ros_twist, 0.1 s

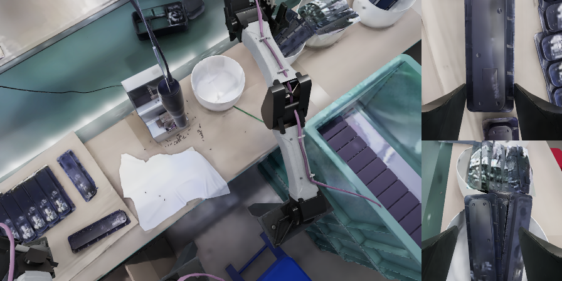R 547 -478 163, -1 -99 -16, -99 -1 12, 73. L 250 482 71, 7 68 -73, 99 -10 0, 55. Camera 153 0 759, 23 -13 -96, -50 -87 0

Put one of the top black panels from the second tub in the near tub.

right_twist: {linear: {x: 0.000, y: 0.000, z: 0.000}, angular: {x: 0.00, y: 0.00, z: 0.00}}
right_gripper: {position: 0.072}
left_twist: {linear: {x: -0.002, y: 0.000, z: -0.004}, angular: {x: -0.01, y: 0.02, z: 0.01}}
left_gripper: {position: 0.044}
